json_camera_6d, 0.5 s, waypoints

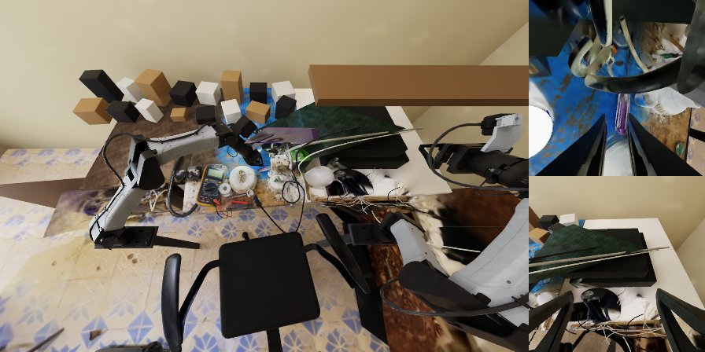R 492 -78 428, -2 -51 86, 100 -2 2, 98. L -19 -65 718, 56 41 71, 41 61 -68, 27. Camera 657, 1 -45 -89
{"right": {"position": [0.492, -0.078, 0.428], "rotation": [-0.006, -0.862, -0.508, 1.000, -0.016, 0.016], "gripper": 0.098}, "left": {"position": [-0.019, -0.065, 0.718], "rotation": [0.715, -0.677, -0.172, 0.412, 0.608, -0.679], "gripper": 0.027}}

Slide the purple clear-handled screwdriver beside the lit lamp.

{"right": {"position": [0.492, -0.078, 0.428], "rotation": [-0.006, -0.861, -0.508, 1.000, -0.016, 0.016], "gripper": 0.098}, "left": {"position": [-0.016, -0.040, 0.727], "rotation": [0.717, -0.679, -0.154, 0.397, 0.581, -0.711], "gripper": 0.028}}
